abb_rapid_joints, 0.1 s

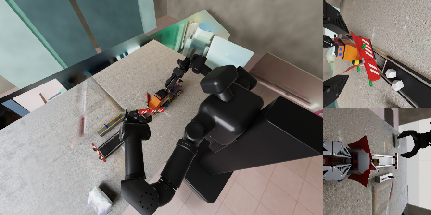R joints -20 -35 14 -117 -13 40 78, 425 -51 191, 0 87 -50, 100 0 0, 15. L joints 89 76 98 -138 -116 -41 41, 351 263 219, 29 -66 -70, 92 40 0, 93. Camera -38 468 996, 38 -36 -85, -70 -71 -1
T_ROB_R: MoveAbsJ [-19.7,-35.3,13.5,-117.5,-13.2,40.2,77.9], vmax, fine, tool0;
T_ROB_R: g_MoveTo 14.9;
T_ROB_L: MoveAbsJ [88.8,75.7,97.9,-138.3,-116.2,-41.3,41.4], vmax, fine, tool0;
T_ROB_L: g_MoveTo 93.1;

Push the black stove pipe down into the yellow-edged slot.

T_ROB_R: MoveAbsJ [-19.4,-35.4,13.4,-117.5,-13.1,40.0,77.9], vmax, fine, tool0;
T_ROB_R: g_MoveTo 29.4;
T_ROB_L: g_MoveTo 92.9;
